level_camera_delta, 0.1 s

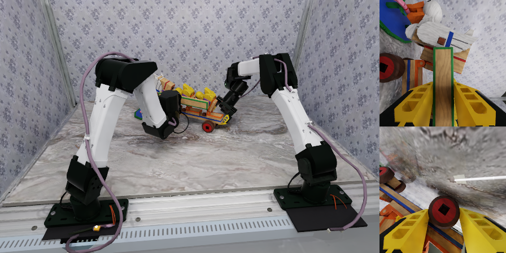R 109 474 889, -61 74 -27, 77 49 -41, 51. L -70 382 894, -3 -4 100, -2 -100 -4, 31. Camera 510, 0 50 87, 100 0 0

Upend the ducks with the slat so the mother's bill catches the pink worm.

R501511498498501497460 L499495504501503500469
